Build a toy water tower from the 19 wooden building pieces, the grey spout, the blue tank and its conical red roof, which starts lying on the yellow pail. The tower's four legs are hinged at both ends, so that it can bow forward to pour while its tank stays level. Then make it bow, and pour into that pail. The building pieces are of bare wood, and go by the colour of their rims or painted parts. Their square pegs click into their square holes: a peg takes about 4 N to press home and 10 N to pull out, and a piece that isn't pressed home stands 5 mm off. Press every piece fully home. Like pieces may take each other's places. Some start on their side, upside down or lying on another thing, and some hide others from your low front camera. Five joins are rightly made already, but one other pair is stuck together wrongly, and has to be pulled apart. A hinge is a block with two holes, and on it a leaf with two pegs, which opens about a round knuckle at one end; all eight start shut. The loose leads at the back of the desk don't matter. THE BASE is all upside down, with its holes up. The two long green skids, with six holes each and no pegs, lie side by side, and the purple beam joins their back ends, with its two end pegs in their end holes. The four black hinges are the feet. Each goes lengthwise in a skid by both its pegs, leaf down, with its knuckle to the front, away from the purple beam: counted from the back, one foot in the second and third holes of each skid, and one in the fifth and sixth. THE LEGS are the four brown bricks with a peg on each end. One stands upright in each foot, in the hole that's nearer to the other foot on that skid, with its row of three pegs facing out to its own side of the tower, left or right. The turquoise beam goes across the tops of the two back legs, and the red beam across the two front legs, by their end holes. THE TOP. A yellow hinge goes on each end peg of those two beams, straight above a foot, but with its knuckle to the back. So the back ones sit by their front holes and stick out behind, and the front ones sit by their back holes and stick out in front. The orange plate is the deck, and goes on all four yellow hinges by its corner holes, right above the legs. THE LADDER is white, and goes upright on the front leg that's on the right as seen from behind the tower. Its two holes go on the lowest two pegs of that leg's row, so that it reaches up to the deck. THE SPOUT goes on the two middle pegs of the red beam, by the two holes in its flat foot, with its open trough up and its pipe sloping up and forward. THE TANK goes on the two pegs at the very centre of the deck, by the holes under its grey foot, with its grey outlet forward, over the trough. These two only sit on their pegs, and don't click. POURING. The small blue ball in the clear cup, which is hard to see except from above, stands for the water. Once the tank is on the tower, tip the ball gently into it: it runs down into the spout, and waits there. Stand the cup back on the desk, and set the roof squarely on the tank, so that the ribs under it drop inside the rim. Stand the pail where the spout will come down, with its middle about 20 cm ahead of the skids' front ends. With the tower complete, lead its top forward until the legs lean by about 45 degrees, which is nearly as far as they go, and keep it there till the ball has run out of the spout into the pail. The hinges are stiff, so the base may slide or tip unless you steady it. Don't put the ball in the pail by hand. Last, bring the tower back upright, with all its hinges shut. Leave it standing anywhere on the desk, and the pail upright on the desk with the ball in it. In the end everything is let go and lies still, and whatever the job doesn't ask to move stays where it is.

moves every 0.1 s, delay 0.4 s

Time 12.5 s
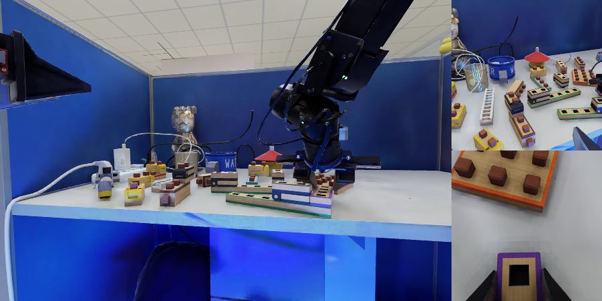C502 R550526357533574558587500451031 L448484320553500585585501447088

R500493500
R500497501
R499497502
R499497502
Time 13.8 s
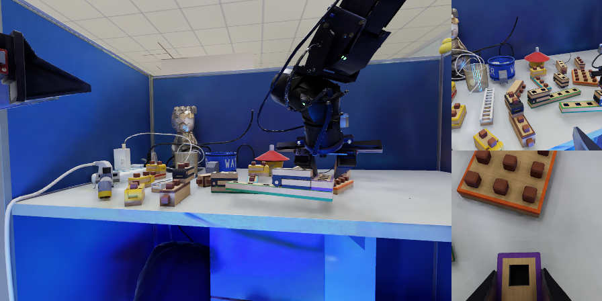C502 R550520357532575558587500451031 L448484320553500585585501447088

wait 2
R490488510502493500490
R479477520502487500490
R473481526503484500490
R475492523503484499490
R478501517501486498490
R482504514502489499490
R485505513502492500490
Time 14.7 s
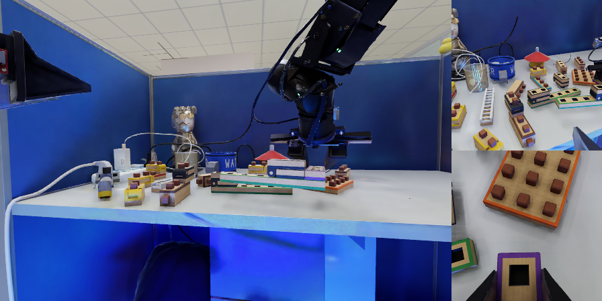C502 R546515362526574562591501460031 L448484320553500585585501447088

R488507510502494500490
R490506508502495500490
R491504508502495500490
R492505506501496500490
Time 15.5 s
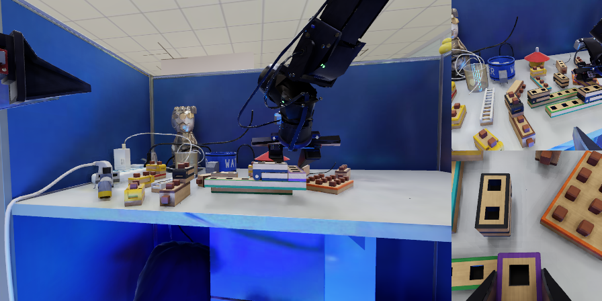C502 R536518371514571569598500480031 L448484320553500585585501447088

R497499503
R498499502
R498500502
R498500502
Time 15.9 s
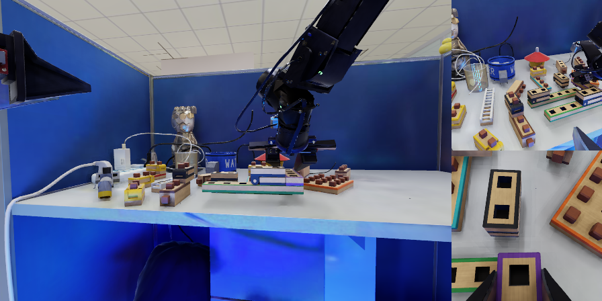C502 R534519372512571569599500483031 L448484320553500585585501447088

R498500501
hold
hold
hold
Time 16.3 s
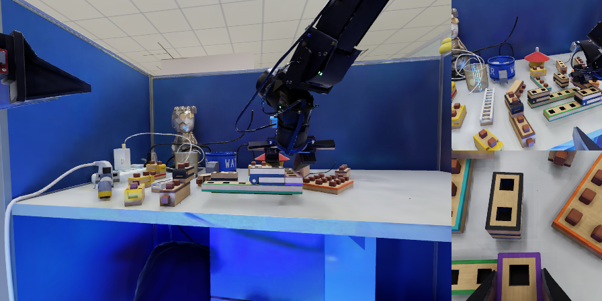C502 R534519372511570570599500484031 L448484320553500585585501447088

hold
R498503501
R498506500
R499506500
R499506499499499500490
R499507499
R499507499
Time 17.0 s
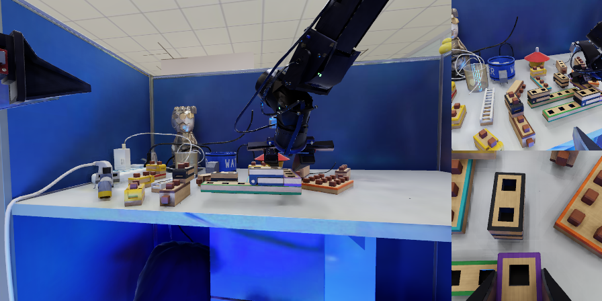C502 R534519373511570570599500484031 L448484320553500585585501447088

R500504499
hold
hold
hold
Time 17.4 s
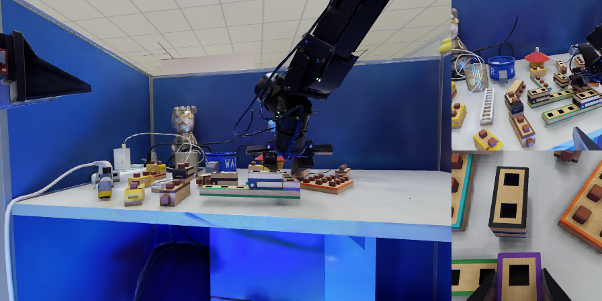C502 R533521373511571570599500485031 L448484320553500585585501447088

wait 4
R501501500
R502501500
R502502500
hold
R500502500
R500502500
R501503500
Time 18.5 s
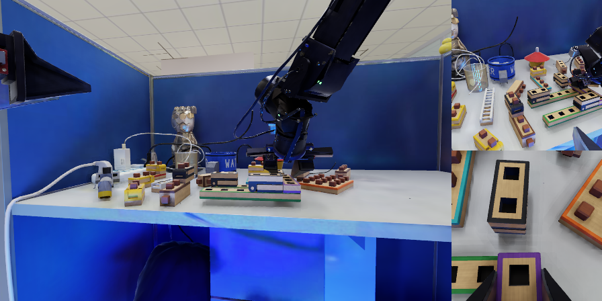C502 R533523372510571570599500485031 L448484320553500585585501447088

R501504500
R501504500
R501504499
R501504498
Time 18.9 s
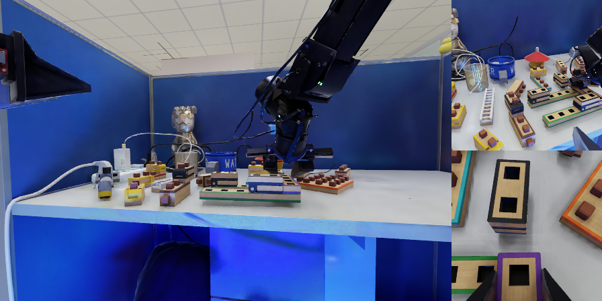C502 R533523372510570570599501485031 L448484320553500585585501447088

R501504498
R502504499
R502504499
R501503498
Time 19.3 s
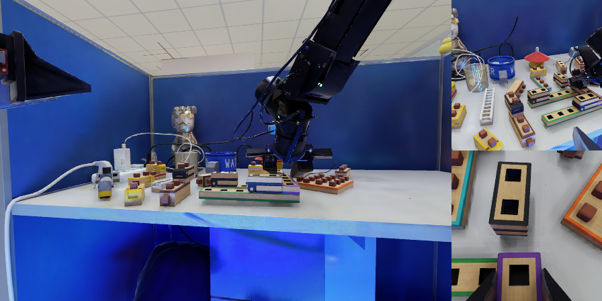C502 R533523373510570571599501485031 L448484320553500585585501447088

R501503498
R502504498
R502504498
R501504498
R501503498
R501503498
R501504498
R501504498
R501503498
R501503498
R501504498
R502503498
R502503498
R501504498
R501504498
R502504498
R502503498
R501503498
R503503497
R505502496497500499490
R505503495497500499490
R504505494497500499490
R503505496497500499490
R502504498
R501505497497500499490
R499504497
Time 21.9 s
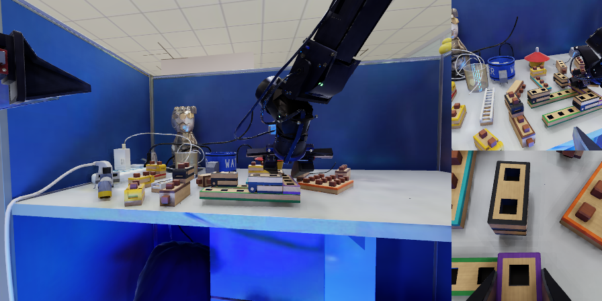C502 R533523372510570571599501485031 L448484320553500585585501447088

R499500498
R501500497
R503500498
R505500499
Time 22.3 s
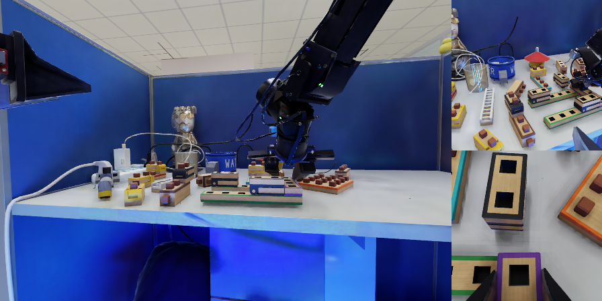C502 R534524372510572569599500485031 L448484320553500585585501447088

R503500499500497499490
R501501499500494499490
R499500499499501500490
R499500500499509500490
R502501500499506499490
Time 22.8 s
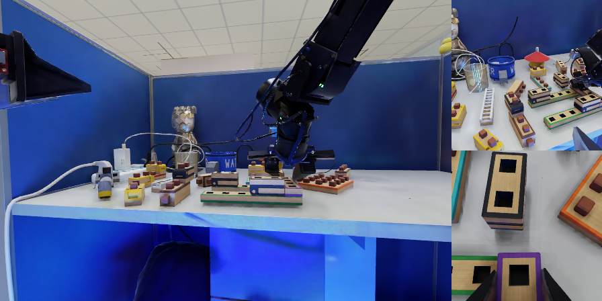C502 R534524372510571569599500486031 L448484320553500585585501447088

R503501499500499499490
R501501500
R498500501
R498500500
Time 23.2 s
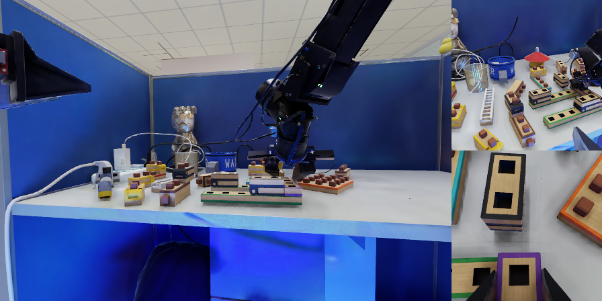C502 R534524372512572569599499483031 L448484320553500585585501447088

hold
hold
hold
R499501499
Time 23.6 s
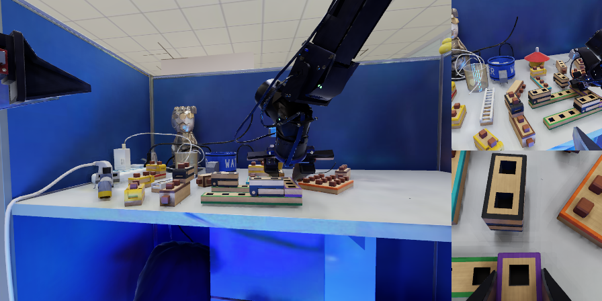C502 R534524372511571569599499485031 L448484320553500585585501447088

R500502499
R501504498
R501506496499499500490
R501508494497499500490
R501511493496499499490
R502513492495499499490
R502513492495499499490
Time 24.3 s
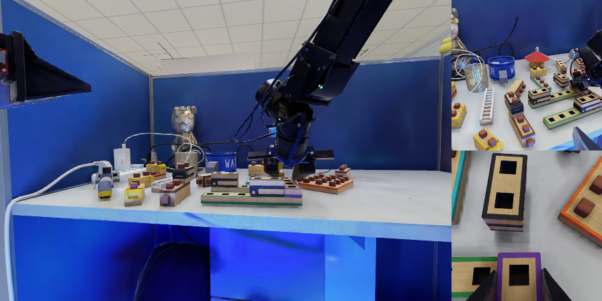C502 R534524372511571570599499485031 L448484320553500585585501447088

R503522486492498498490
R505530479488498497490
R507536473485497496490
R509542467481497494490
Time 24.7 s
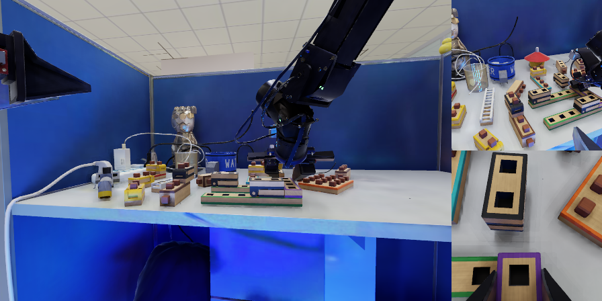C502 R534525372510571570599500486031 L448484320553500585585501447088

R508541468482497495490
R508539468482497495490
R505527479487497497490
R502516488493498498490
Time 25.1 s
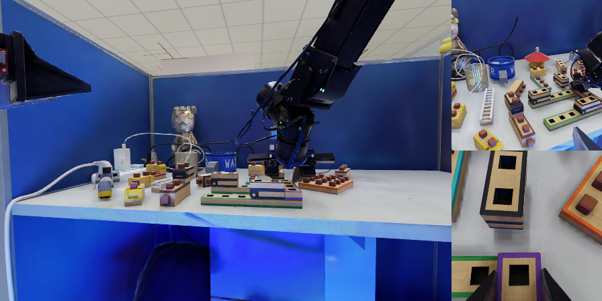C502 R534525372510571570599500485031 L448484320553500585585501447088

R501509493496498499490
R499501499499499500490
R500503498
R500504497
R500504497
R500504497
R500504497
R500504497
R500504498
R500504498
R500503498
R500503498
R500504498
R500504497
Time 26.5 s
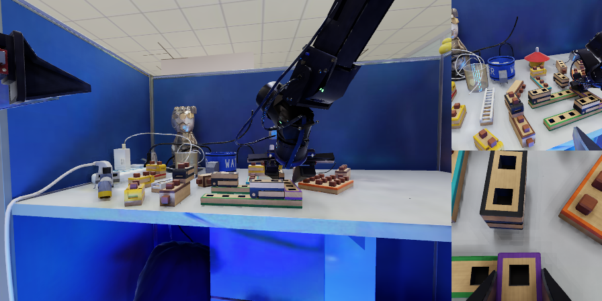C502 R534525372510571570599500485031 L448484320553500585585501447088

R500503498
R501503498
R501504498
R506503498499498499490
R513502499500498499490
R518502499500496498490
R523502499500496498490
R525502499500497497490
R523502499500498497490
R520502499500499497490
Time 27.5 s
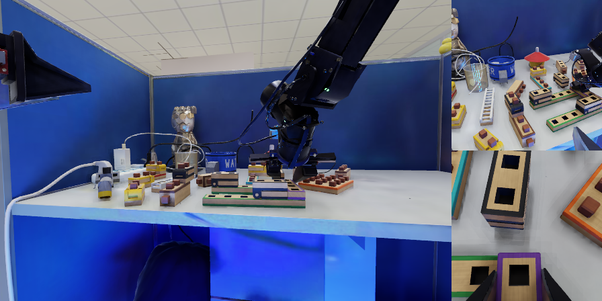C502 R534525372506571570600500491031 L448484320553500585585501447088

R518502499500500497490
R518502499500500497490
R518502498499500498490
R518502498499500498490
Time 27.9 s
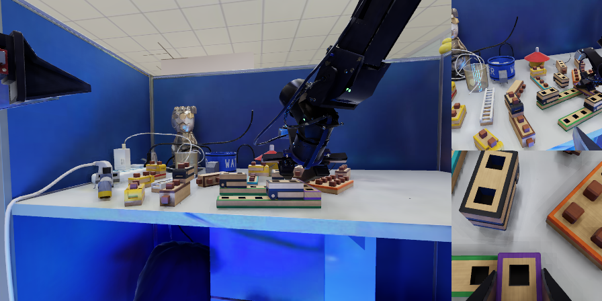C502 R539525372500571570600501499031 L448484320553500585585501447088

R515502499
R511502499500503498490
R509502499500503498490
R509502499500503498490
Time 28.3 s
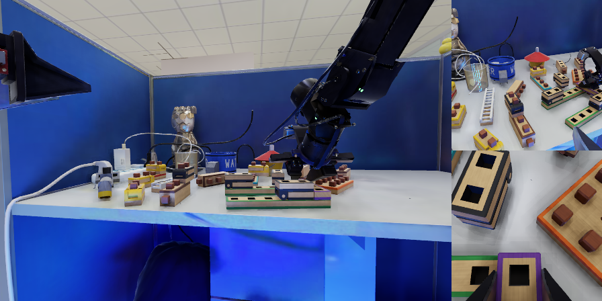C502 R543525372496571570600501504031 L448484320553500585585501447088

R509501499500504498490
R509502499500504498490
R509502499500504498490
R509501499500504498490
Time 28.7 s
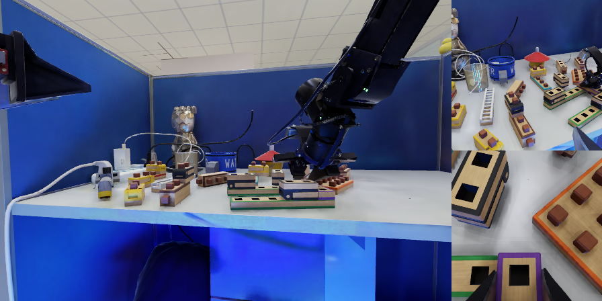C502 R543525372496571570600501505031 L448484320553500585585501447088

R509501499500504498490
R509502499500504498490
R509502499500504498490
R509501499500504498490
R509501499500504498490
R509502499500504498490
R509502499500504498490
R509501499500504498490
R509501499500504498490
R509502499500504498490
R509502499500504498490
R509501499500504498490
R509501499500504498490
R509502499500504498490
R509502499500504498490
R509501499500504498490
R509501499500504498490
R509502499500504498490
R509502499500504498490
R509501499500504498490
R508501500500505498490
R508500501500505499490
R508500501500506499490
R507499502500507499490
R507499502501506499490
R507499502501505499490
R507499502501504499490
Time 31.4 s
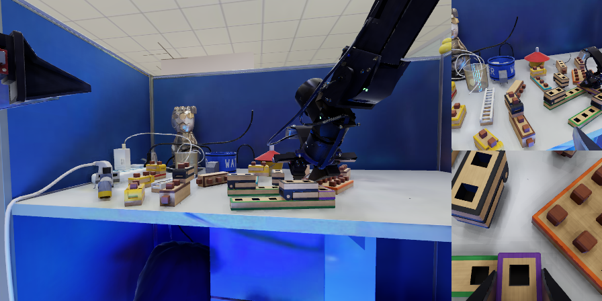C502 R543525372496571570600501505031 L448484320553500585585501447088

R507499502501504499490
R507499502501504499490
R507499502501504499490
R507499502501504499490
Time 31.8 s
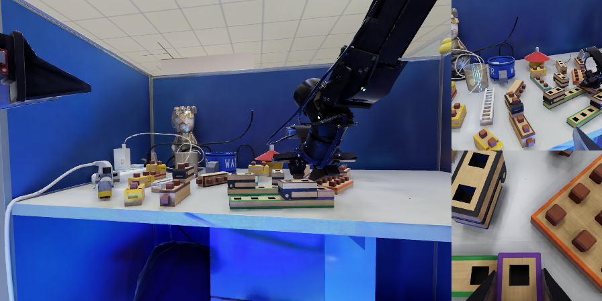C502 R543525372497572570600501503031 L448484320553500585585501447088

R507499501501504499490
R504499501501503499490
R502499501
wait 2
R501499501501501499515
R501499501501501500515
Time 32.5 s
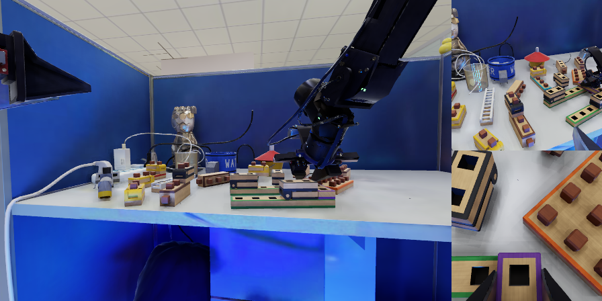C502 R545525372500572570600500500031 L448484320553500585585501447088

R500499500501500500511
R497499500
R497499501
R496498501
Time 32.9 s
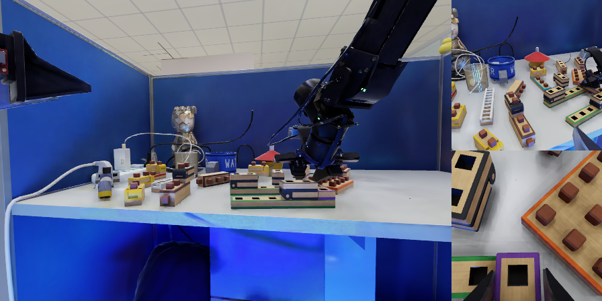C502 R546526372502571570600499498044 L448484320553500585585501447088

R496498501
R496498501
R496498501
R496498501
R496498501
R497499500
R498499500
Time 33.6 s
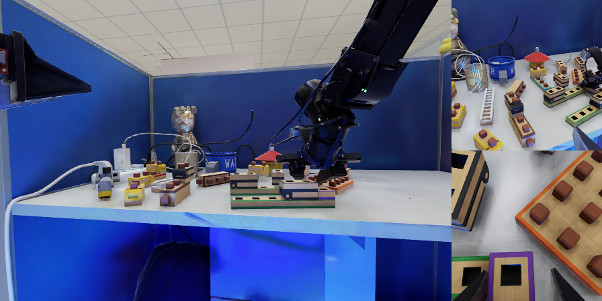C502 R546526372502571570600499498045 L448484320553500585585501447088

R498499500
R498499500
R498499500
hold
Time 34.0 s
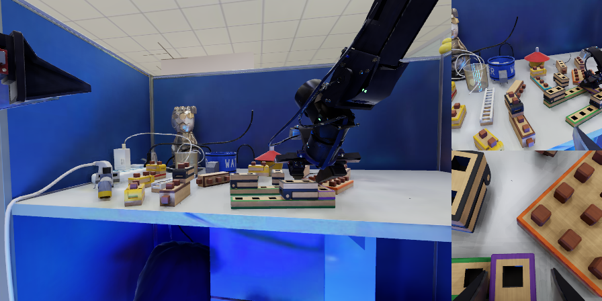C502 R546526372501571570600500498045 L448484320553500585585501447088

hold
R500493495
R500488489
R500481480
R500478474
R495472489494502500500
R490468506489503501500
R487475518486504501500
R486488520483505501500
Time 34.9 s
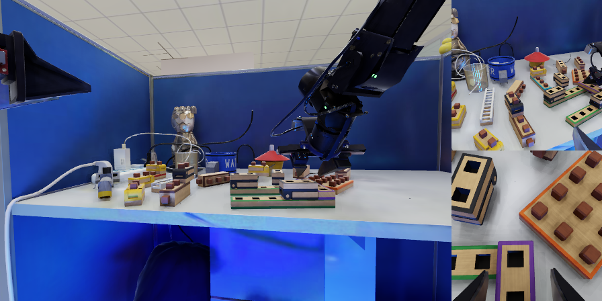C502 R545520367500570571600500500045 L448484320553500585585501447088

R489499514484504501500
R489500515484505501506
R488500519482505501506
R493503511487504501500
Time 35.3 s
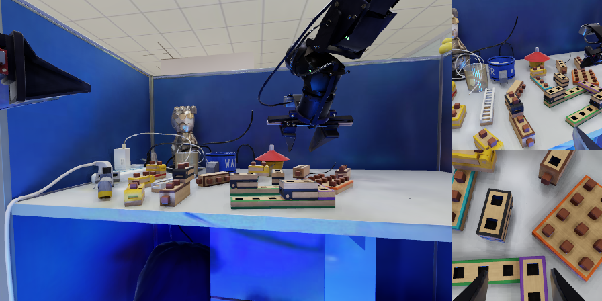C502 R540507374501578562600502495045 L448484320553500585585501447088

R495508505486505501500
R494509509485506501500
R495508507488505501500
R499512499490504500500
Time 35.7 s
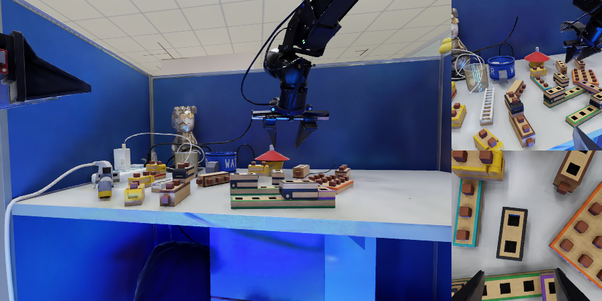C502 R535506382502588548599503490050 L448484320553500585585501447088

R501512500492503500500
R501512501493502500500
R501511500494502499500
R501508500495502499500
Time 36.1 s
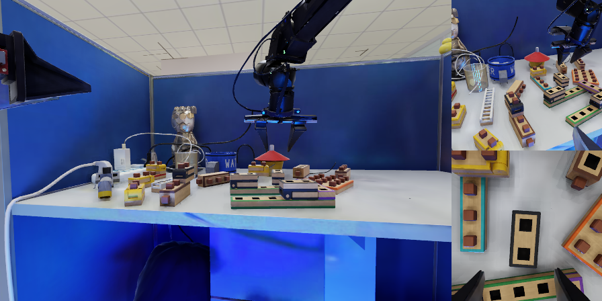C502 R532508386503593536599503485050 L448484320553500585585501447088

R501508500496502500500
R501508500496502500500
R501508500495502500500
R502506499496502499500
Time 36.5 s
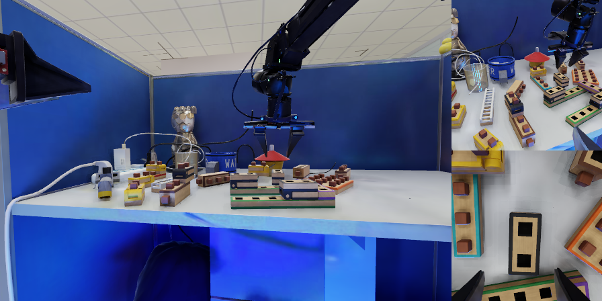C502 R532512387504595530598502482050 L448484320553500585585501447088

R502504497497501499500
R501501497
R501500497
R502501497
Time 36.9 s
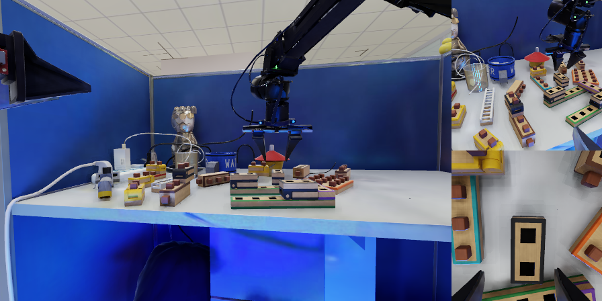C502 R532515388504596527598501481050 L448484320553500585585501447088

R502501497
R502501497
R502501497
R502501497
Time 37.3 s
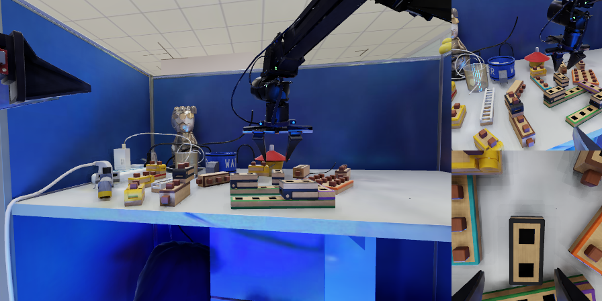C502 R532515388504596527598501481050 L448484320553500585585501447088

R502501497
R501501498
hold
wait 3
R503512503
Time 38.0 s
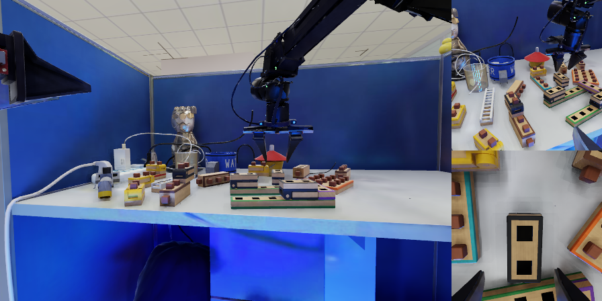C502 R532515388504597525598501480050 L448484320553500585585501447088

R504524506499501500500
R503530508
R503527507
R501519506
R499514506
R499508504
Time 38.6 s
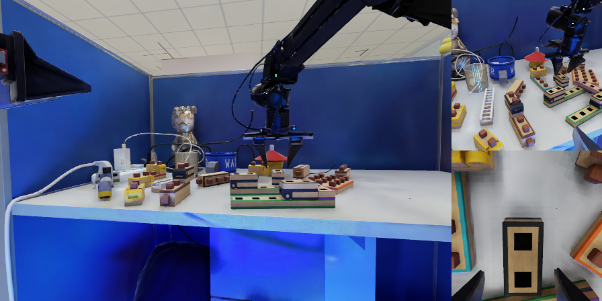C502 R533521388505597524598500479050 L448484320553500585585501447088

R498504501
R498501500500500501467
R498501500500500501467
R499501500500500501480
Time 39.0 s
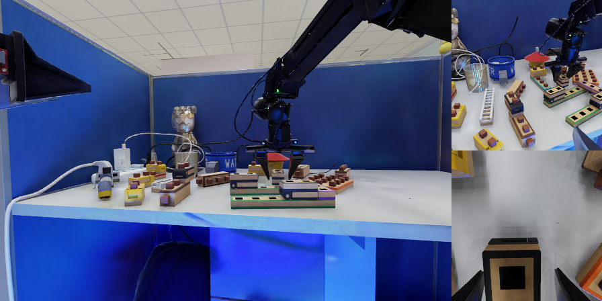C502 R534528391506597524598500478050 L448484320553500585585501447088

R499501500500499501487
R499501500500499501487
R498500500500499501487
R498492500
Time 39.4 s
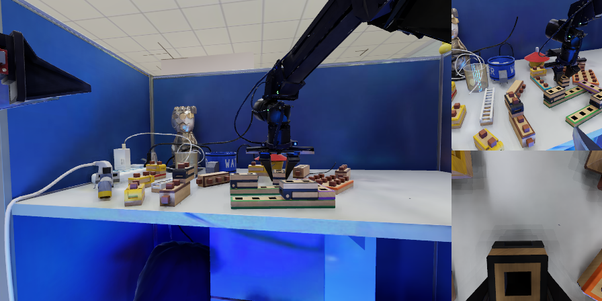C502 R534528391506597524598500478031 L448484320553500585585501447088

R498484500
R498478500
R499477498
R499485498
R499493498
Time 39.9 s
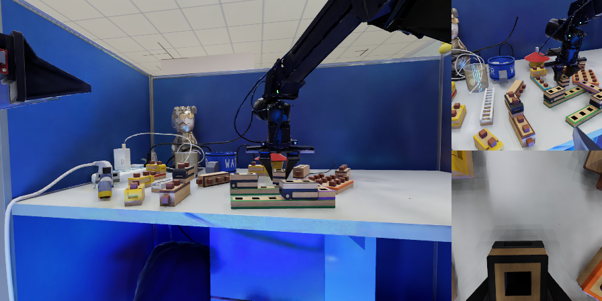C502 R534527391506597524598500478031 L448484320553500585585501447088

R499495499
R498496500
R498496500
R499496500
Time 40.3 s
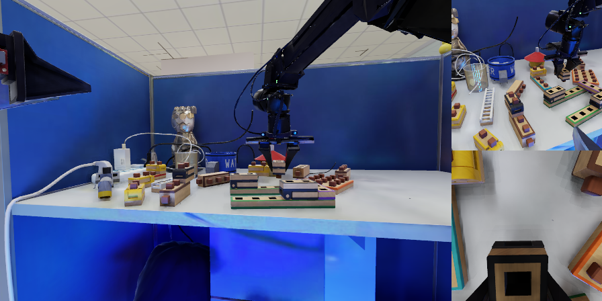C502 R534522391506597524598500478031 L448484320553500585585501447088

R499495500
R498496500
R498496500
R498495500
R498495500
R498495500
R498495500
R498496500
R499496500
R499496501
R499496500
R499496500
R499496500
